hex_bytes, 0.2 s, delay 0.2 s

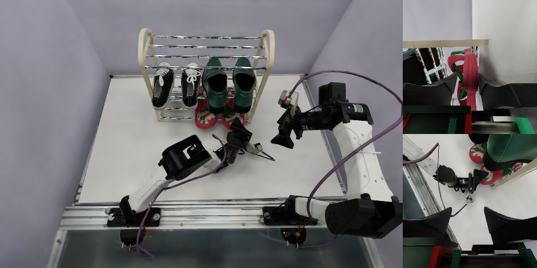R 268 614 371, -70 64 33, 44 1 90, 88. L 166 794 515, 46 8 88, -3 100 -8, 51. Camera 855, 0 86 50, 100 0 0

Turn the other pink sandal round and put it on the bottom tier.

8008008008008008000078037EB70A79E7FB7FA660
